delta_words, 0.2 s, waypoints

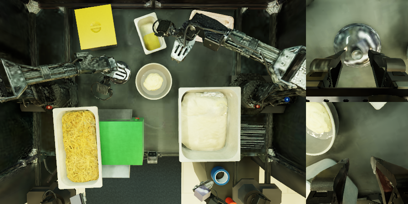R 112 722 169, -8 98 -20, 47 21 86, 38. L -172 829 109, -1 100 0, 94 1 -34, 46. Camera 871, 0 100 -5, 100 0 0

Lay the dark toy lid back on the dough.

R right 0 tipaway 0 close 1 L down 10 near 1 tipleft 1 close 11
